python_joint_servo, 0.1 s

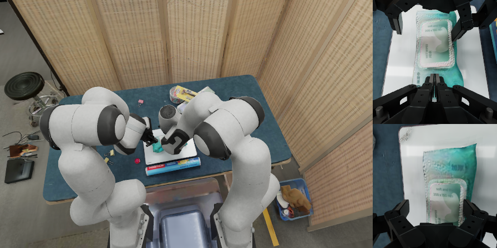R joints 39 17 -4 -139 -19 167 87, 430 66 74, 22 4 -98, -96 -19 -22, 85. L joints 18 9 -25 -152 -70 153 93, 402 148 65, 10 -50 -86, -98 -19 0, 1. Camera -193 -12 1140, 55 -2 -84, -2 -100 1
right.servo_j([0.688, 0.303, -0.072, -2.431, -0.327, 2.923, 1.526])
right.gripper.move(0.085)
left.servo_j([0.313, 0.155, -0.437, -2.655, -1.219, 2.670, 1.622])
left.gripper.move(0.001)

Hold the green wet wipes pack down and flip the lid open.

right.servo_j([0.674, 0.281, -0.058, -2.419, -0.308, 2.894, 1.504])
left.servo_j([0.311, 0.167, -0.438, -2.655, -1.226, 2.682, 1.632])
left.gripper.move(0.000)
